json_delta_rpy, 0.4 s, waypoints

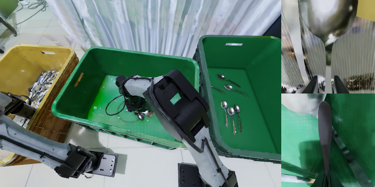R 284 81 32, -2 -3 -100, 49 -87 1, 4. L 158 556 35, -3 -6 -100, 100 -4 -3, 18. Camera 56 -3 653, 46 11 -88, 12 -99 -6

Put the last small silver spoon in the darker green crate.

{"right": {"position": {"x": -6.7, "y": -45.9, "z": 150.9}, "rotation": {"roll": 3.5, "pitch": -3.1, "yaw": -0.3}, "grip": 0.00}, "left": {"position": {"x": 0.5, "y": -4.6, "z": 171.9}, "rotation": {"roll": 5.5, "pitch": -3.8, "yaw": 8.3}, "grip": 0.32}}
